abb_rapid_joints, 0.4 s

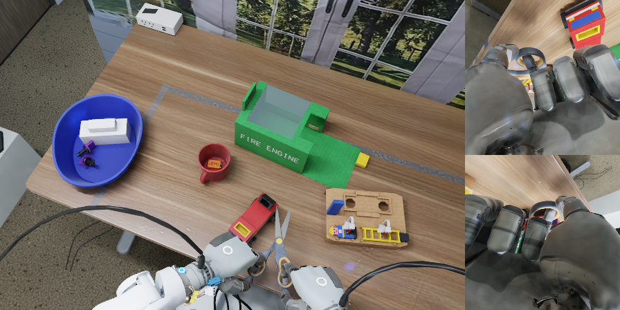R joints -38 -87 -74 -163 -27 -42 -1, 286 -42 111, 1 27 -96, -98 -20 -6, 6, tips -50 -154 229, -49 -166 229, -23 -142 136, -2 -144 133, 17 -151 126. L joints 95 47 16 -151 60 14 -27, 286 29 108, 4 -23 -97, 99 -9 7, 7, tips -73 154 215, -73 170 216, -45 148 126, -24 150 123, -4 157 116. Camera 111 14 1034, 43 16 -89, 35 -94 0
T_ROB_R: MoveAbsJ [-37.9,-86.8,-73.9,-163.0,-26.7,-41.9,-1.2], vmax, fine, tool0;
T_ROB_R: g_MoveTo 5.6;
T_ROB_R: Set_thumb [-49.6,-154.0,228.8];
T_ROB_R: Set_index [-48.5,-166.2,229.5];
T_ROB_R: Set_middle [-23.0,-142.2,136.1];
T_ROB_R: Set_ring [-2.2,-144.1,132.9];
T_ROB_R: Set_little [17.2,-150.5,125.6];
T_ROB_L: MoveAbsJ [95.3,47.3,15.9,-151.2,59.9,13.6,-26.5], vmax, fine, tool0;
T_ROB_L: g_MoveTo 7.0;
T_ROB_L: Set_thumb [-72.6,154.4,214.6];
T_ROB_L: Set_index [-72.9,169.8,216.1];
T_ROB_L: Set_middle [-44.9,147.8,125.6];
T_ROB_L: Set_ring [-24.0,150.4,123.2];
T_ROB_L: Set_little [-4.4,157.0,116.0];

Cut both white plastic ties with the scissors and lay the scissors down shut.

T_ROB_R: MoveAbsJ [-83.5,-88.5,-25.1,-159.3,-20.5,-38.2,-2.8], vmax, fine, tool0;
T_ROB_R: g_MoveTo 0.0;
T_ROB_R: Set_thumb [-50.0,-153.5,229.1];
T_ROB_R: Set_index [-48.6,-166.4,229.5];
T_ROB_L: MoveAbsJ [88.6,44.0,24.0,-149.8,63.8,13.5,-30.4], vmax, fine, tool0;
T_ROB_L: g_MoveTo 0.0;
T_ROB_L: Set_thumb [-72.3,154.8,214.3];
T_ROB_L: Set_index [-73.0,170.0,216.2];
T_ROB_L: Set_little [-4.5,157.1,115.9];
